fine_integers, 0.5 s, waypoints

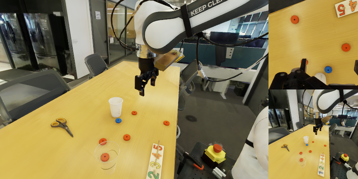R 429 6 271, 4 -19 -98, -9 98 -19, 84. Camera 118 447 532, 60 -67 -44, -73 -68 4
42936,590,27147,-1502,30931,-2983,8391

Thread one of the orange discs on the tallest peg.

44220,2801,21911,239,31156,-2359,5441
